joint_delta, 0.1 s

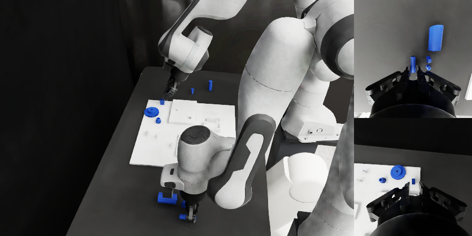R joints 1 23 -2 -130 95 177 -145, 555 -325 61, 45 5 -89, 12 -99 0, 28. L joints -11 9 8 -158 -3 167 -45, 382 237 31, 0 1 -100, 1 -100 -1, 14. Camera 345 798 880, 11 -76 -64, -99 -15 0

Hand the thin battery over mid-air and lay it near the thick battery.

R500500501500498501502501 L510507489507478502512486
